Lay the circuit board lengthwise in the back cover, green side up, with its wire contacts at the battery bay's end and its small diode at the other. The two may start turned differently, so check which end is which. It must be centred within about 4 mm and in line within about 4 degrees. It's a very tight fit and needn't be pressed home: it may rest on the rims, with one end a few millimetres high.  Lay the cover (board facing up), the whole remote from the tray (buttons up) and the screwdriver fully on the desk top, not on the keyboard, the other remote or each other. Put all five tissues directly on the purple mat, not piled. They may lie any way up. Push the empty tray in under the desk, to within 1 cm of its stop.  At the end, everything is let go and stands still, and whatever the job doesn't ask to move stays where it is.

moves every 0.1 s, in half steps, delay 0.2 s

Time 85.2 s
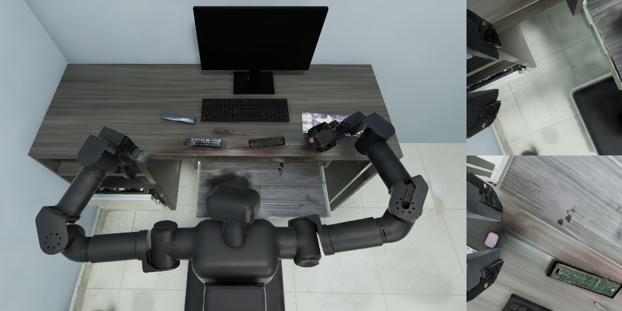C561 R585751400473594522441466573041e625687305 L399750368499600500457499410045e370706290

R406516458508434479500
R403516456509432483500
R403516456510432486500
R402516454508430493500
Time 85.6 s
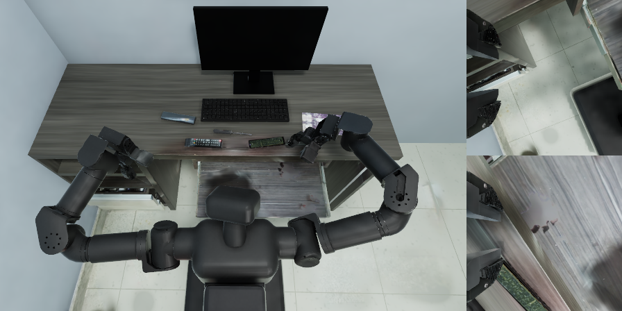C561 R569754393477596518413472541041e621683310 L399750368499600500457499410045e370706290

R403516456508430498500
R407516457508430498500e475502549
R405514456510430499500e472504552
R401514455508430500500
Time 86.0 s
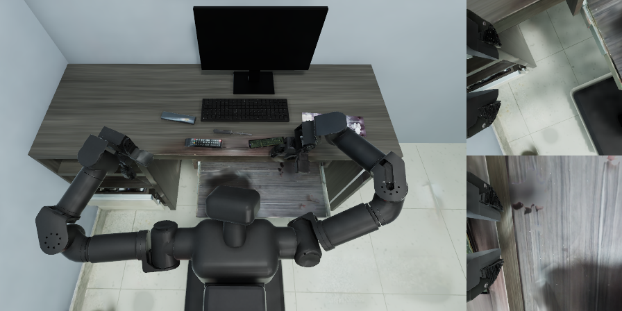C561 R550757385474596513403475493041e615679319 L399750368499600500457499410045e370706290

R402514454508430500500
R405514456508428500500
R404514454508428500500
R402514453508430500500
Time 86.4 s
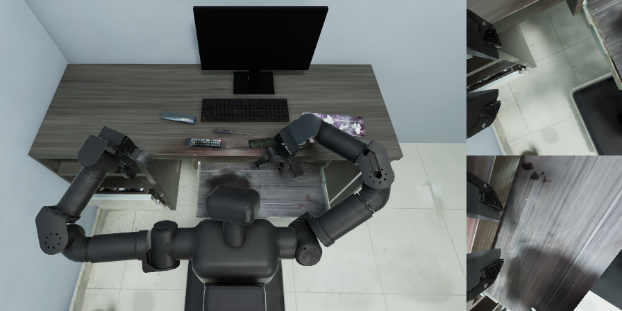C561 R529760376470595505423479440041e606680331 L399750368499600500457499410045e370706290

R404514452508430500500
R404514452508430500500
R404512452508430500500
R403512450508430500500
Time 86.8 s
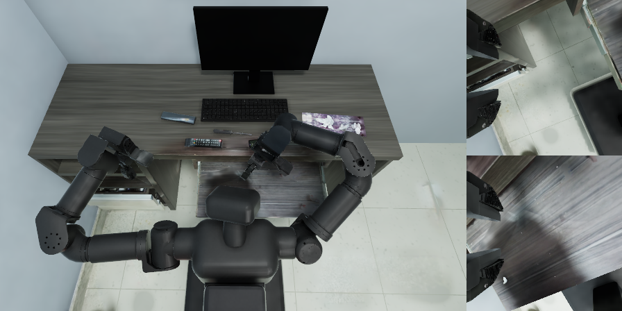C561 R510763368471596497461485409041e593682343 L399750368499600500457499410045e370706290

R403512450508430500500
R405514449508430500500
R407514449508430500500e414492520
R419526454508430500500e428486510
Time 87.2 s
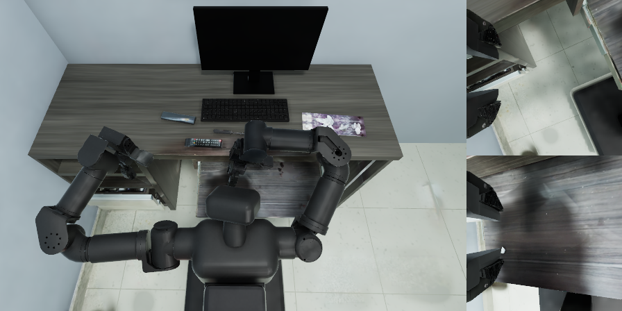C561 R493766362474596491503492400041e579686352 L399750368499600500457499410045e370706290

R437538465510430499500
R467552473506440500500
R488562481502448501500
R501542491500472500500
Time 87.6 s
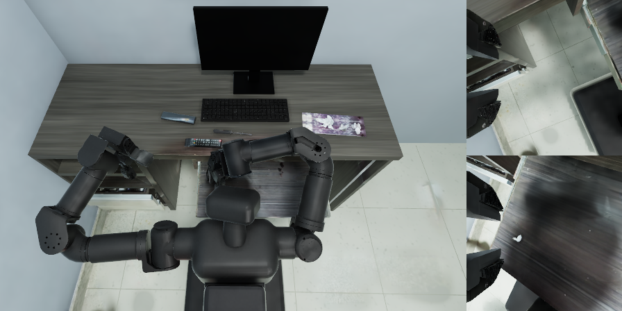C561 R477771354478597487550499414041e566686356 L399750368499600500457499410045e370706290

R506518494498494499500
hold
hold
hold
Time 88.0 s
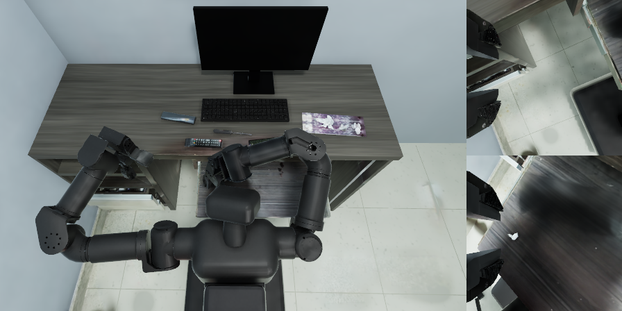C561 R476777353480597483564500423041e565690357 L399750368499600500457499410045e370706290

hold
R501536496500492500500
R498568492500484500500
R499574484498488499500
R495560485
R496530493499498498467
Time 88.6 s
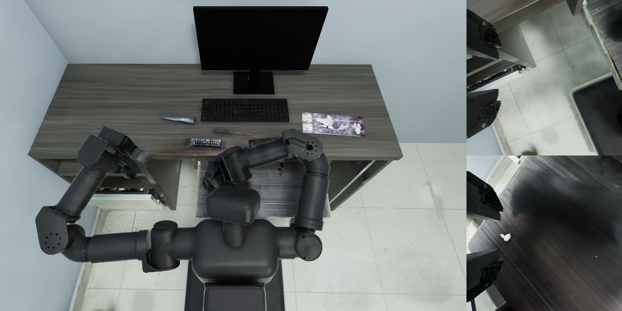C561 R475787352481597482569501428041e564693358 L399750368499600500457499410045e370706290

R499510496499500498467
R498500501500500500475
R502504499500500500491
R504502499500500500495
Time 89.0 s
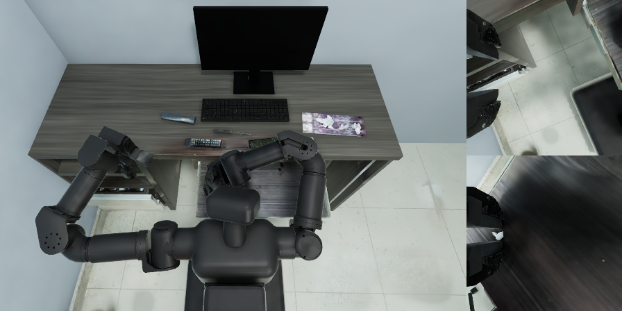C561 R474790351481597482570500428016e562696359 L399750368499600500457499410045e370706290

hold
hold
R502502499499500498505
hold
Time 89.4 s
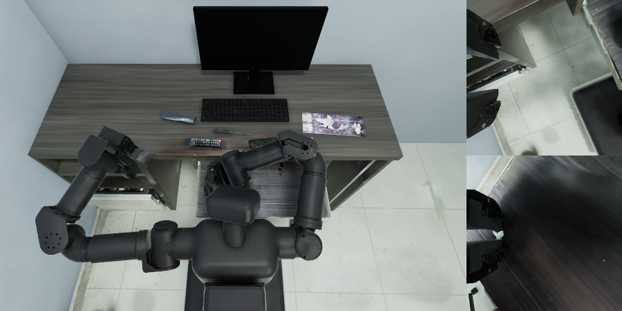C561 R474790351481596482570501428013e563696359 L399750368499600500457499410045e370706290

hold
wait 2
R502484501
R502464501
R495448504
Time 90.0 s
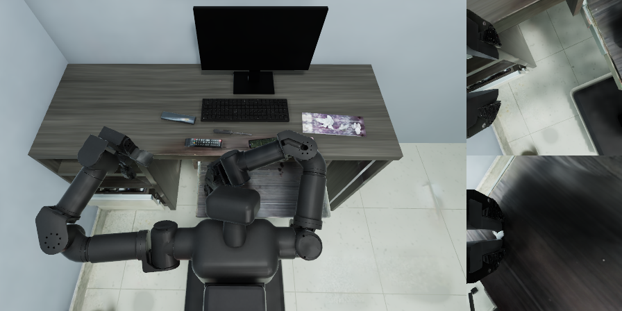C561 R475790350482597481569499428013e562695359 L399750368499600500457499410045e370706290

R493444504
R495464504
R495484506
R497494503
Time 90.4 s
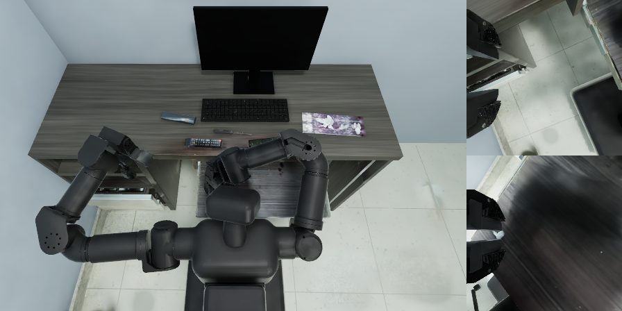C561 R475782350482597481570499428013e563692358 L399750368499600500457499410045e370706290

R497494503
R497494503
R497494503
R497496503
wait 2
